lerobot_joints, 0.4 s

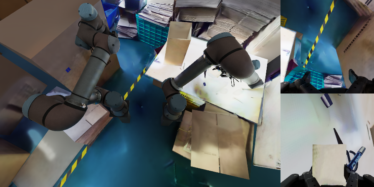R joints 19 -58 97 -108 -61 -38, 419 -657 33, 36 45 -82, 51 64 57, 65. L joints 71 -125 113 -103 -82 -16, 379 282 416, 46 -1 -89, 0 100 -2, 87. Camera -314 -13 1019, 42 6 -90, 8 -100 -4
{"right_j1.pos": 18.7, "right_j2.pos": -58.0, "right_j3.pos": 97.4, "right_j4.pos": -108.2, "right_j5.pos": -61.2, "right_j6.pos": -37.6, "right_grip.pos": 74, "left_j1.pos": 71.1, "left_j2.pos": -125.4, "left_j3.pos": 112.6, "left_j4.pos": -103.0, "left_j5.pos": -82.3, "left_j6.pos": -16.3, "left_grip.pos": 100}

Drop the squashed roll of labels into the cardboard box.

{"right_j1.pos": 22.2, "right_j2.pos": -68.6, "right_j3.pos": 94.4, "right_j4.pos": -98.0, "right_j5.pos": -63.8, "right_j6.pos": -36.5, "right_grip.pos": 31, "left_j1.pos": 71.1, "left_j2.pos": -125.4, "left_j3.pos": 112.6, "left_j4.pos": -103.0, "left_j5.pos": -82.3, "left_j6.pos": -16.3, "left_grip.pos": 100}
